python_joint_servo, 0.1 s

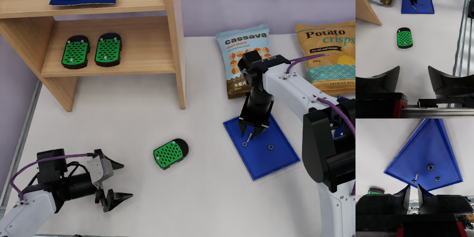R joints 20 129 102 -66 -4 40, 357 -143 38, -7 4 -100, -35 -94 -1, 21. L joints 12 69 18 -17 65 64, 206 206 59, 36 -85 -38, -92 -40 2, 83. Camera -14 -12 852, 46 9 -88, 4 -100 -8
right.servo_j([0.342, 2.260, 1.774, -1.148, -0.062, 0.690])
right.gripper.move(0.021)
left.servo_j([0.215, 1.205, 0.318, -0.292, 1.136, 1.117])
left.gripper.move(0.083)

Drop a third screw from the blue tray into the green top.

right.servo_j([0.334, 2.267, 1.779, -1.184, -0.070, 0.709])
right.gripper.move(0.022)
